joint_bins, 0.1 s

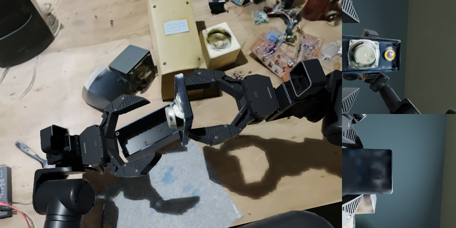R joints -61 -74 106 -115 -63 -46 35, 329 -55 304, 10 99 13, 100 -10 1, 83. L joints -3 16 -19 -92 41 -10 -79, 329 -14 264, -6 -89 45, -100 7 1, 108. Camera 146 20 813, 33 -10 -94, -29 -96 0

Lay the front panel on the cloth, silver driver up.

129 128 128 128 129 127 127 97 125 130 120 130 132 123 133 255
